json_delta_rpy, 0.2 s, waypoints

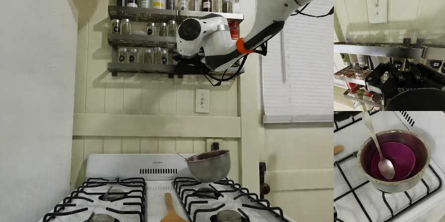R 792 -116 535, 77 -64 5, 64 77 0, 43. Camera 47 529 209, 81 -58 9, -58 -82 0

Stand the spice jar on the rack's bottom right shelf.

{"arm": {"position": {"x": 7.8, "y": 0.8, "z": -4.1}, "rotation": {"roll": -0.5, "pitch": -0.5, "yaw": 0.8}, "grip": 0.04}}
